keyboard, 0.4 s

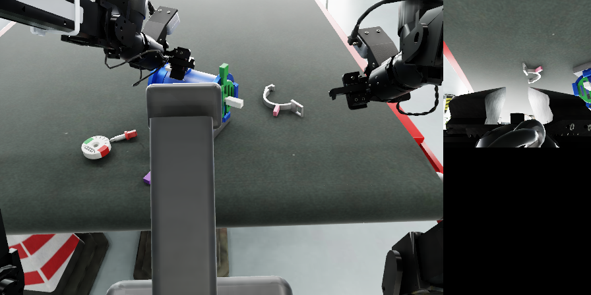R 245 339 519, -10 73 67, -98 5 -20, 32. L -106 344 655, 36 63 68, -88 0 47, 55. Camera 507, -1 66 75, 100 1 0

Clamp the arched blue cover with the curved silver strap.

R> a25 f34 w36 i5 e8 l1 x3 L> a35 r18 s38 k1 q1 j1
